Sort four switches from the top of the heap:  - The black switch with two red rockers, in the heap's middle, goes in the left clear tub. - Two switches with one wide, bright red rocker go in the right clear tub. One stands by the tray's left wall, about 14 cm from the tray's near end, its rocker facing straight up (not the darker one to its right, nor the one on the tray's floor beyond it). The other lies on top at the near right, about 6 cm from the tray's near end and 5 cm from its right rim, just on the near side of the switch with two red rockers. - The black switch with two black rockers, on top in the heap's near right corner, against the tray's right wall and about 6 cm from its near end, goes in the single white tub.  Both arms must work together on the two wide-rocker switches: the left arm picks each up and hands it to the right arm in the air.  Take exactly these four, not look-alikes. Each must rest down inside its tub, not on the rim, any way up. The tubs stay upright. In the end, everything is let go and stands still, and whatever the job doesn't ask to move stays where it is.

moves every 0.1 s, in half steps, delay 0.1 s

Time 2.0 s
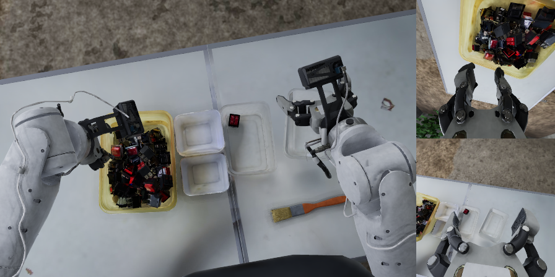C577 R543711325475561575596504529121e586707207 L445744298515598516529511405040e407685216

L499518504493516511500
L502524500491520511500
L506524499491518511500e503476537
L504512501495510505500e490470529
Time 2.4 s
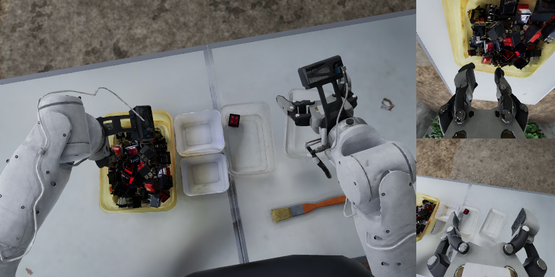C577 R543711325475561575596504529121e586707207 L446749298509599509516507402040e407680223

L496508501495508505500
L496512499493510507500
L500514500493512507500
L502514500495510505500e498472528
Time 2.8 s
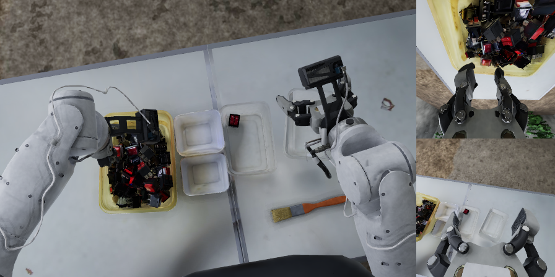C577 R543711325475561575596504529121e586707207 L445751298505600505508504400040e407676228

L500514500495510505500e494464530
L492510501495510507500
L496504501498504504500
hold
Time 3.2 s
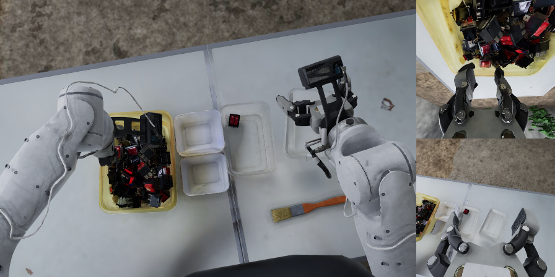C577 R543711325475561575596504529121e586707207 L445753298502600502503502400040e407673231

hold
hold
L502514500500500498500
L502524498501502496500
L501522494
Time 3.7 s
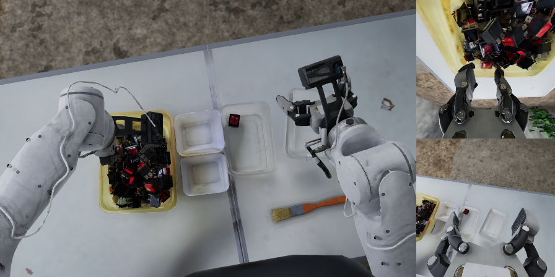C577 R543711325475561575596504529121e586707207 L446755299504600502502502400040e407673232

L501518496499500496500e489480509
L502516500501502494500e486474512
L490514503500502498500
L494508501
